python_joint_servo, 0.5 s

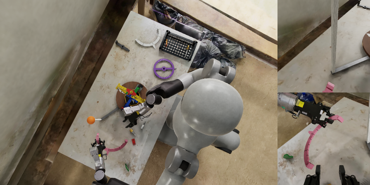R joints 9 6 -50 -111 36 51 -12, 313 191 217, 38 77 -52, 75 -58 -31, 35. L joints -6 63 20 -72 -33 0 -51, 442 380 138, 52 -58 -63, -77 -63 -5, 20. Camera 256 127 1434, 6 -12 -99, -91 -42 0
right.servo_j([0.152, 0.107, -0.873, -1.929, 0.627, 0.896, -0.217])
right.gripper.move(0.035)
left.servo_j([-0.102, 1.092, 0.348, -1.261, -0.572, 0.006, -0.893])
left.gripper.move(0.020)

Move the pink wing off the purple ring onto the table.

right.servo_j([0.180, 0.118, -0.909, -1.914, 0.684, 0.878, -0.281])
left.servo_j([-0.400, 0.892, 0.520, -0.951, -0.399, 0.300, -0.883])
left.gripper.move(0.000)
